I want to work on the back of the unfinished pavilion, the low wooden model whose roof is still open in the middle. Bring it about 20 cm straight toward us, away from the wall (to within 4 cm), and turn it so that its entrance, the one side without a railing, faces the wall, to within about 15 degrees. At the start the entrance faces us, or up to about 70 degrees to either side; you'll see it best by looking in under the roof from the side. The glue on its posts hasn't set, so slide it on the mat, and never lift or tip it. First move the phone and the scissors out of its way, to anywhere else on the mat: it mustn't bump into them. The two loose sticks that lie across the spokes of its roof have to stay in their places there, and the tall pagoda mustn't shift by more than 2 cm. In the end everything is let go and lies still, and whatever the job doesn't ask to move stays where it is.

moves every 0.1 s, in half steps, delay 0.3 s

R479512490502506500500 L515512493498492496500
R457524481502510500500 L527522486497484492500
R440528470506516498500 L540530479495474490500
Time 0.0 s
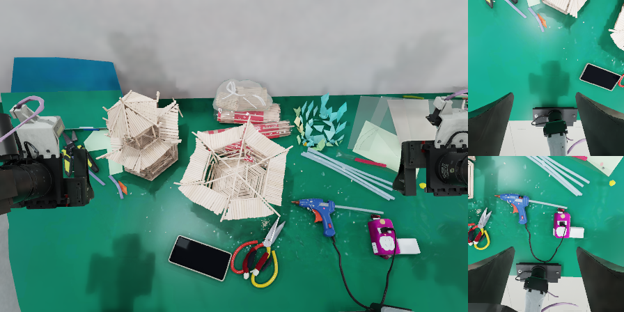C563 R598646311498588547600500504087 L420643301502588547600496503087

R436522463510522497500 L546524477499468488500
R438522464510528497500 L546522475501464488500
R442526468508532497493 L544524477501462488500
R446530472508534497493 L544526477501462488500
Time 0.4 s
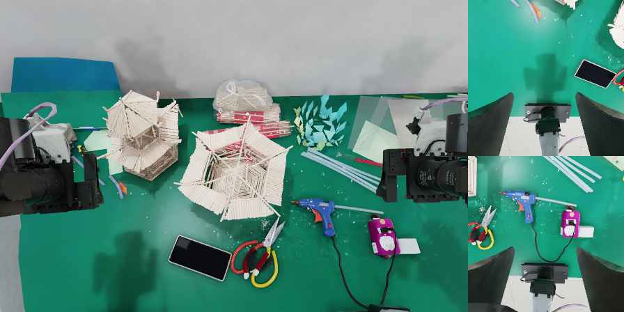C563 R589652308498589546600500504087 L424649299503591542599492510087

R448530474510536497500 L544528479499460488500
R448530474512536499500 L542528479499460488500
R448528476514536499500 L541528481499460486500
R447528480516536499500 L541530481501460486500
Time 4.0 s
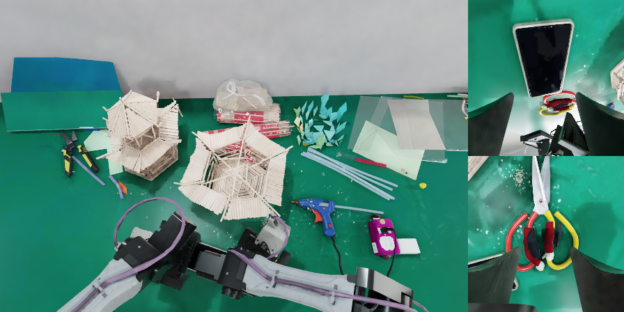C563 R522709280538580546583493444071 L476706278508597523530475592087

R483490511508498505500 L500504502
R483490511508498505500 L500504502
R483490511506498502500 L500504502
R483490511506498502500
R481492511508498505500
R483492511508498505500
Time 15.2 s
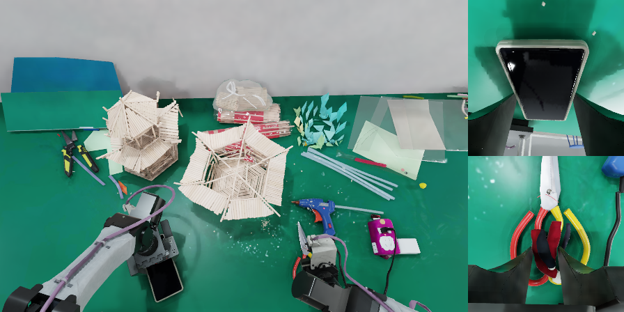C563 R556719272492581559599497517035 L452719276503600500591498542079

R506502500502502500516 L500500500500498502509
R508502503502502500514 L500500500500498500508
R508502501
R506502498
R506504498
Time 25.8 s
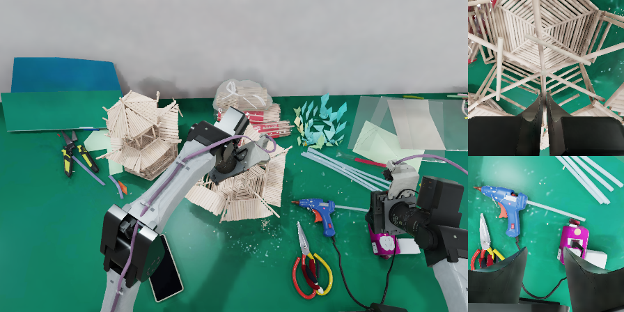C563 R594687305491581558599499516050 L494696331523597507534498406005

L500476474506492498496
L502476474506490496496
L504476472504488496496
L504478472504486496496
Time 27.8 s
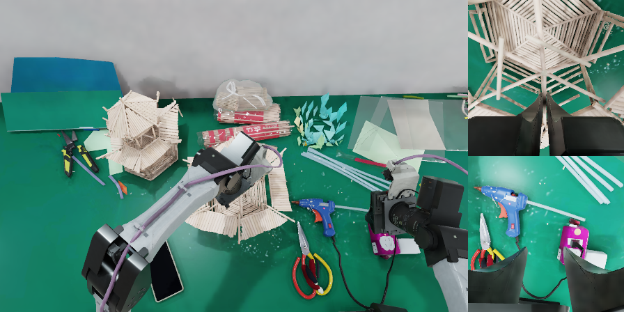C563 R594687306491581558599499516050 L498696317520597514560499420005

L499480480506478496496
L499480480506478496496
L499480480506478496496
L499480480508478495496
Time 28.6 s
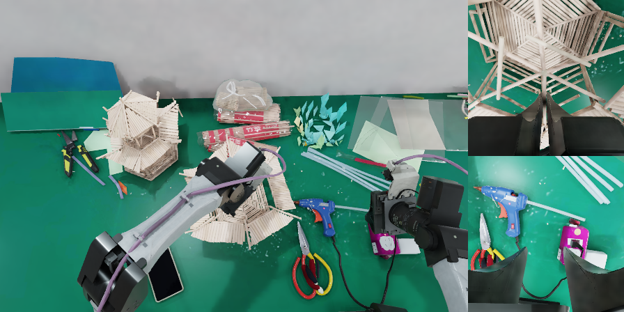C563 R594687306491581558599499516050 L499696311518597517572499430005

L499482482506478496496
L499482482506478496496
L497482482506478496496
L497482482506476496496
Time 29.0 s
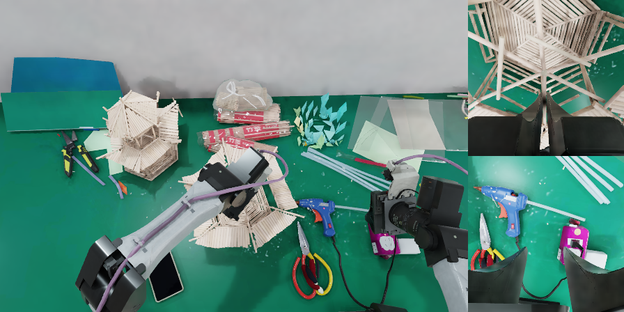C563 R594687306491581558599499516050 L501696309517597519577499437005

L497482482508476497496
L497484482508476497496
L497484482506478496496
L495484484506478498496
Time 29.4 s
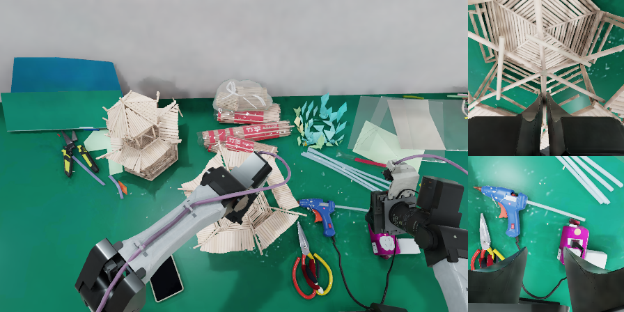C563 R594687306491581558599499516050 L502696306515597520582499443005

L495484484506478498496
L493486479506476498496
L491486479506476498496
L490486477504476500496
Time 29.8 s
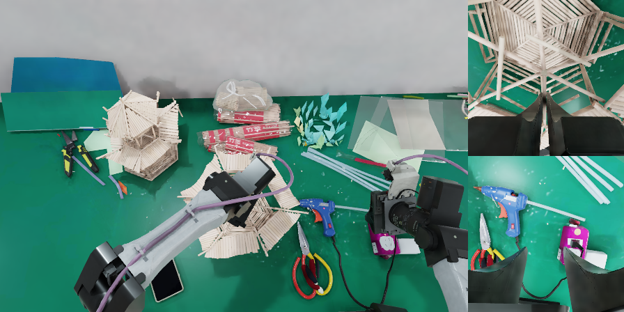C563 R594687306491581558599499516050 L503696304514597521587499450005

L490486477504478500496
L489486481504480500496
L489486485506482500496
L493490489504486500496
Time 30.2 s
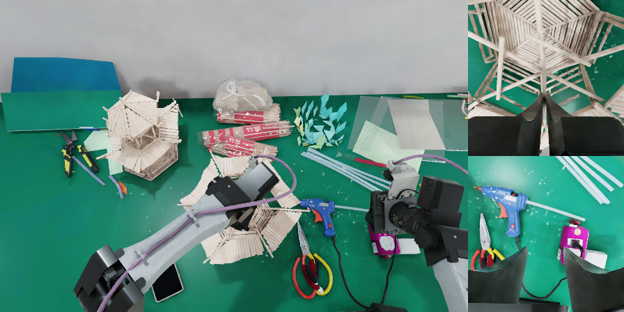C563 R594687306491581558599499516050 L504696301512597522590498457005

L495494492504490500496
L498496494502492500496
L500500498500494500496
L504504500
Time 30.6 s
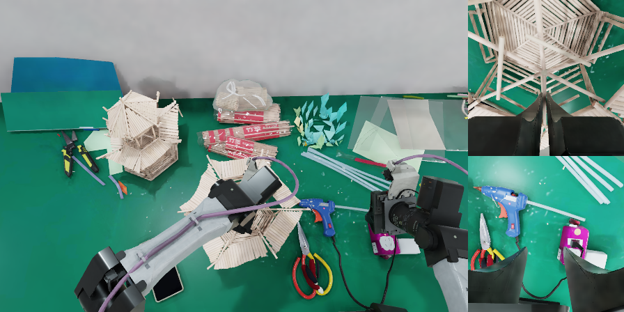C563 R594687306491581558599499516050 L505696299511597522593498463005

L506504498
L504504498
L504504498
L504504498
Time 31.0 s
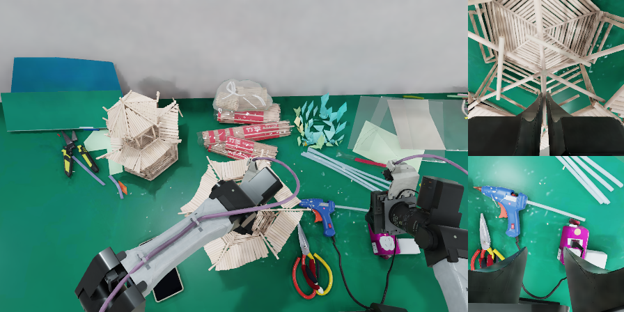C563 R594687306491581558599499516050 L506696299511597522593498463004

L504504500
L504504500
L504504498
L504504498
L504504500
L504504498
L504504498
L504504498
L504504500
L504504498
L500504498502492502496
L498504500502490504496
L496506494504486504496
L497506492504482504496
L495506488504480504496
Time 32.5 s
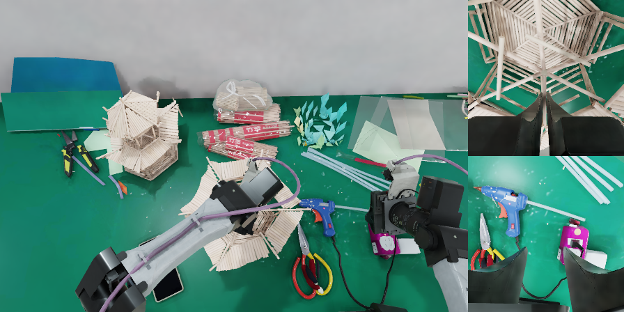C563 R594687306491581558599499516050 L506696298511597522593498464004

L495508484502478504496
L493508481502480504496
L491510481500480504496
L491512481500480504496
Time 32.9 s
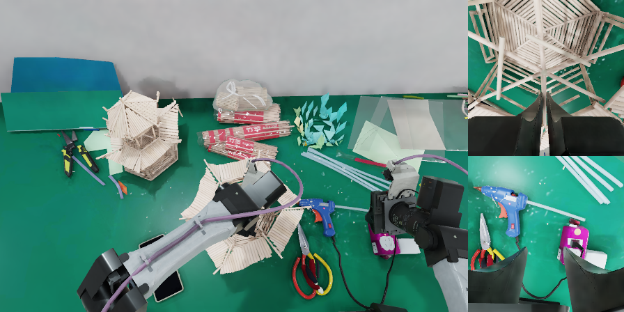C563 R594687306491581558599499516050 L507696297509597524595499470005

L491514479500478504496
L494516477500478506496
L494516476498478506496
L496516478498478506496
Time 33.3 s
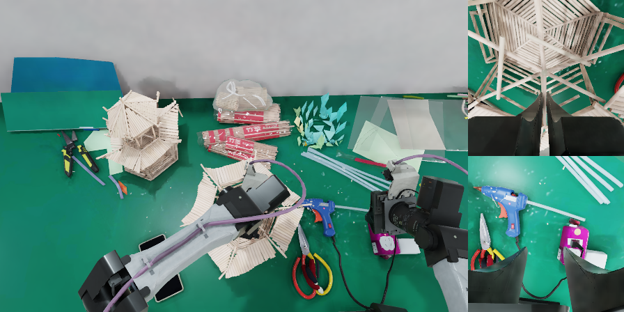C563 R594687306491581558599499516050 L508696296507596526597499478005

L497516480498480504496
L501512482498480502496
L503510482500480502496
L505510484500480502496
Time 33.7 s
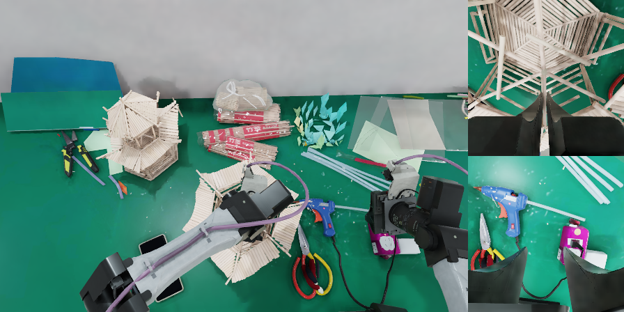C563 R594687306491581558599499516050 L509696294504596527599499486005

L505508484500480502496
L505508484500480502496
L505508484500480502496
L505508484500480500496
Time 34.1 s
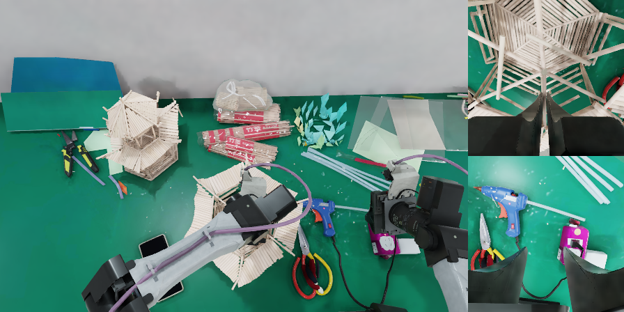C563 R594687306491581558599499516050 L510696292502596528600499494004

L503508484500480500496
L503508484500480500496
L503508484500480502496
L503508482498480502496
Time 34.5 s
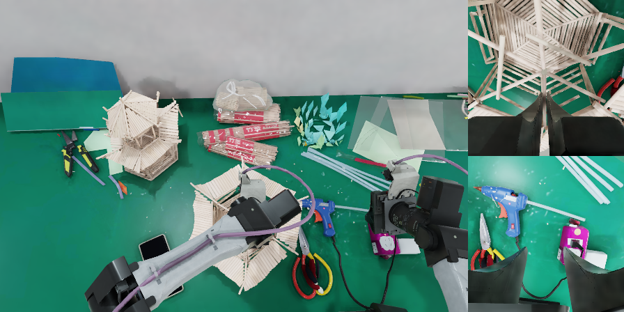C563 R594687306491581558599499516050 L512696290500596529600499503004

L505508482498480502496
L505508484498482500496
L503508484500482500496
L503508484500482500496
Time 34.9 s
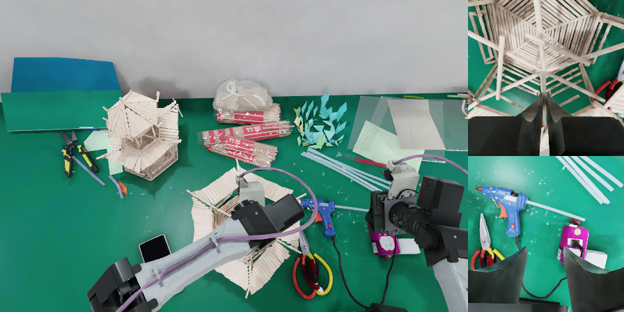C563 R594687306491581558599499516050 L513696288498596529599499511004

L505508482500480502496
L505508482498480500496
L507508482498480500496
L507510480498482500496
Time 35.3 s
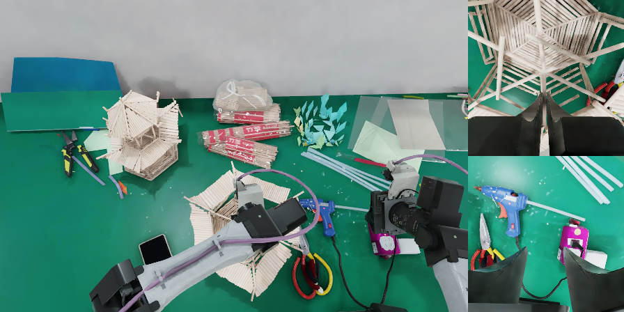C563 R594687306491581558599499516050 L513696287496595530598499519004

L510510479496482500496
L512510479496482498496
L512510479496480498496
L512510479494480498496
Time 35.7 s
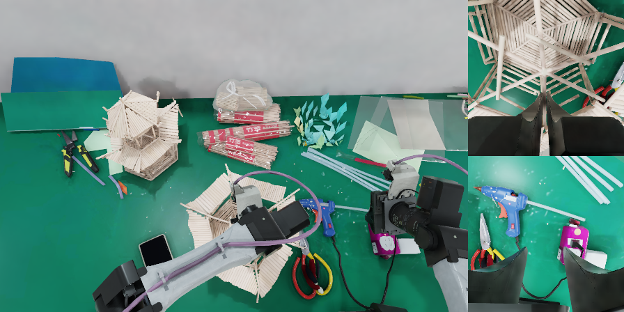C563 R594687306491581558599499516050 L513696286492595531596499527004

L512510479494480498496
L509510481496482498496
L509510483496482498496
L509510483496482498496
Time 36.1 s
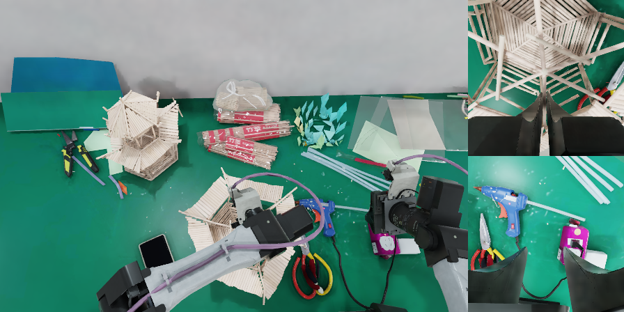C563 R594687306491581558599499516050 L515696285490595530594499535004

L509510483496482498496
L509510485496482498496
L509510485496482498496
L509510485496480498496
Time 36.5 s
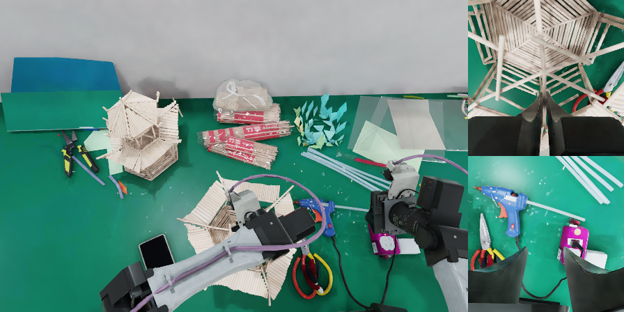C563 R594687306491581558599499516050 L516696283488595530591498542004

L509510485496480498496
L511512487496482498496
L509512487494482498496
L509512487494482498496
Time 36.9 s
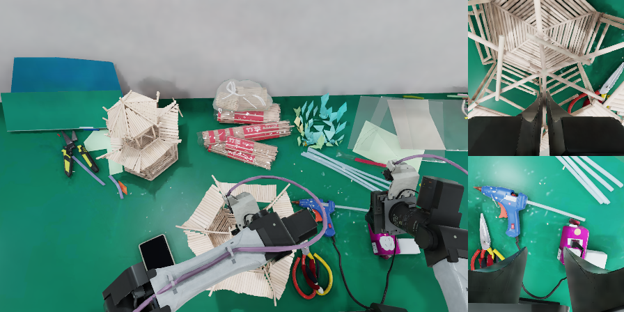C563 R594687306491581558599499516050 L516696283487595529587497550004

L509512487494482498496
L509512485494484500496
L507512486496488500496
L505512488496490500496
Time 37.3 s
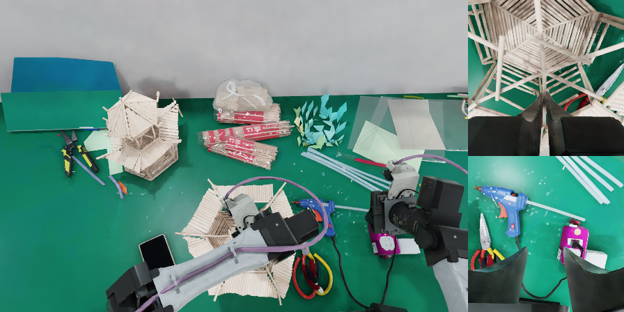C563 R594687306491581558599499516050 L517696282485595527583497556004

L503512488496490500496
L501508488494496500530
L499508486492500499530
L499506490494502502523
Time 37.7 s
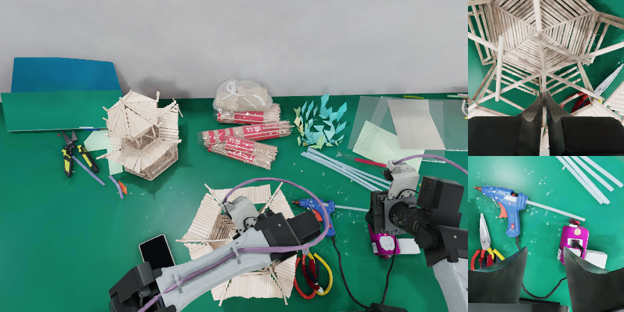C563 R594687306491581558599499516050 L518696281485595526579496561004

L494504498
L492502501
L492500501
L492500501
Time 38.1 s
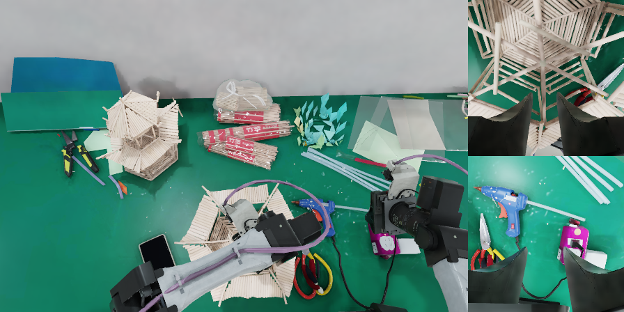C563 R594687306491581558599499516050 L519697279486597522579497562033

L492500503
L492500503
L492500503
L492500503
L492500503
L492500503
L494500504
L494500504
L494500504
L494476502507500492500
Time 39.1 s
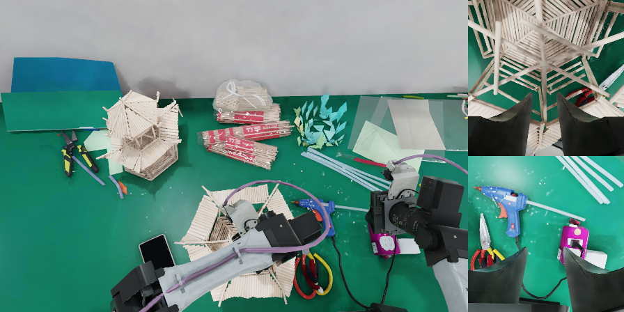C563 R594687306491581558599499516050 L519697279486597521579498562034

L496452500511500483500
L494420502518500471500
L496390504523500461500
L464390501520492467500
L432406497514486477500
L410438496509484485500
L404458499507482484500
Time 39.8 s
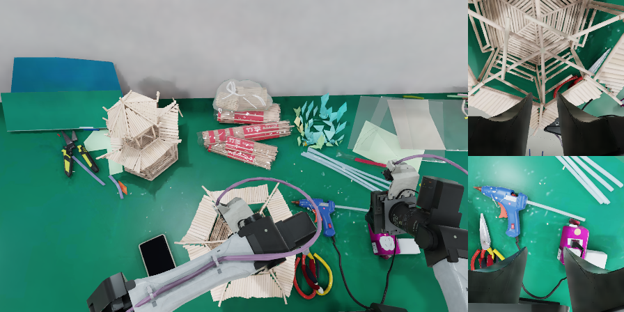C563 R594687306491581558599499516050 L519686279499596528577483561034

L402470499507482486500
L434480499505488490500
L440484498505490488500
L428492495505490488500
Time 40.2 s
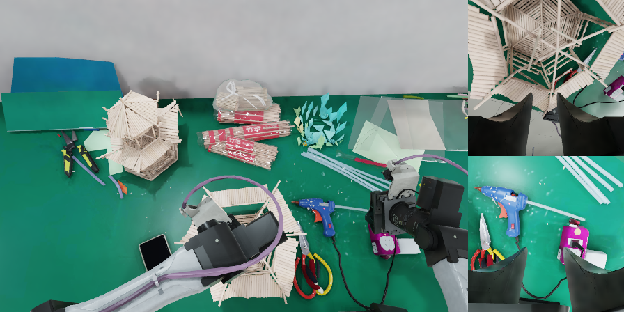C563 R594687306491581558599499516050 L507675277506594533572473564034

L410490494505488488500
L434486495505490488500
L438492496505492488500
L438502494503494492500
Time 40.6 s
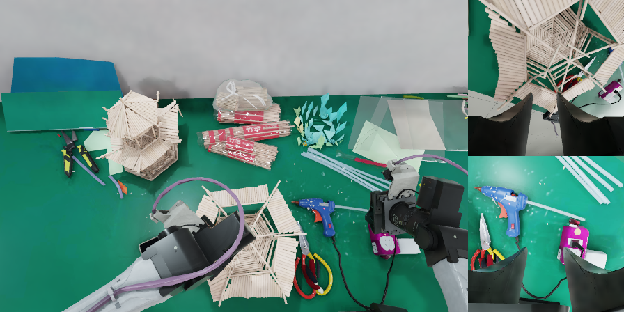C563 R594687306491581558599499516050 L495673276508593535566469568034

L436502492503494492500
L446498492505496490500
L458502493502498494500
L466504494500498494500
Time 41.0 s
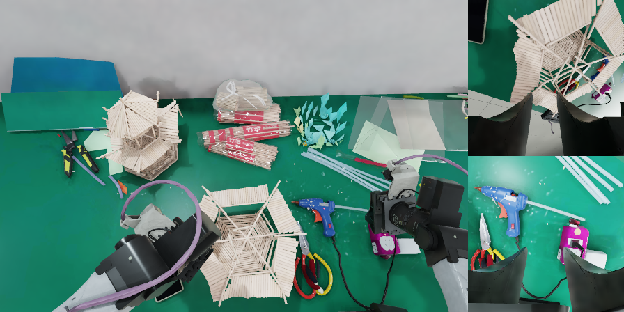C563 R594687306491581558599499516050 L485671276511592538560464571034

L472506494
L472506494500498496500
L474506494
L474506494502498496500
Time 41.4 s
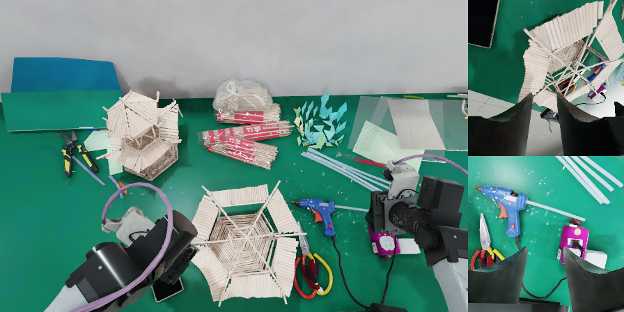C563 R594687306491581558599499516050 L479670276513591539557461572034

L476508492
L476506492
L482506495
L486508495
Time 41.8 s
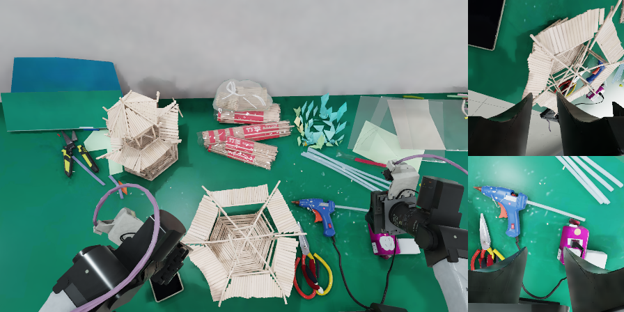C563 R594687306491581558599499516050 L475670275514591540555459573034

L490510495
L490510495
L490510495
L492510495
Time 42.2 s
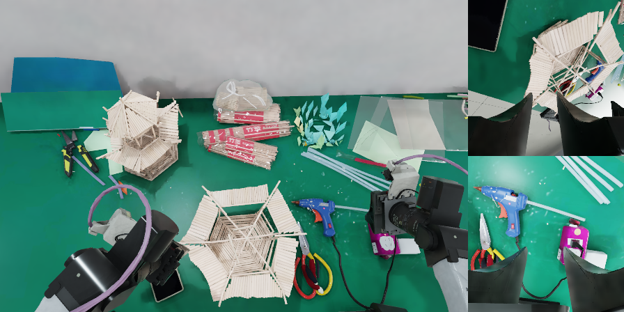C563 R594687306491581558599499516050 L474669275515590540555458572034

L492508495
L492508495
L492508495
L492508495
L492508495
L492508495
L494504498
L496502500
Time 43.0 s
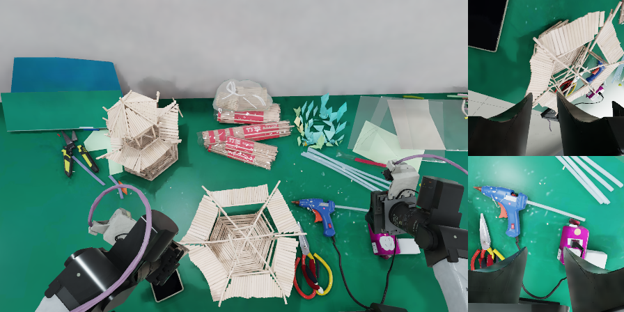C563 R594687306491581558599499516050 L474670275515590540555459572034

hold
hold
hold
hold
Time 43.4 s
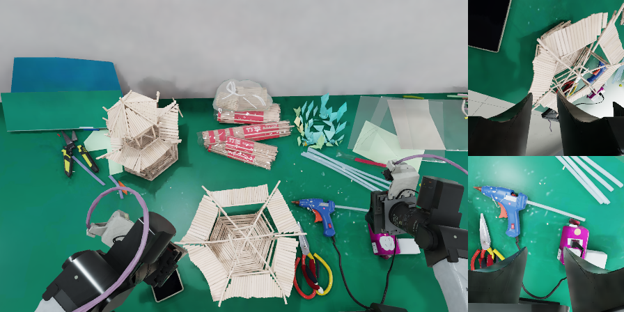C563 R594687306491581558599499516050 L473670274515590540555459573034

hold
hold
hold
hold
hold
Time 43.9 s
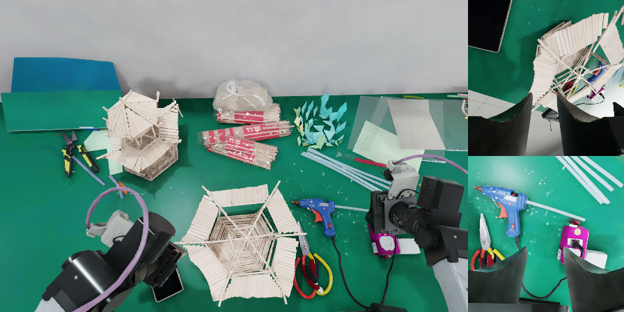C563 R594687306491581558599499516050 L473670274515590540555459573034

hold
hold
hold
hold
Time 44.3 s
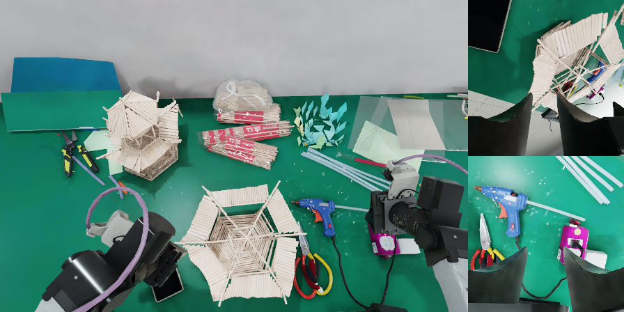C563 R594687306491581558599499516050 L473670275515590540555459573034

done
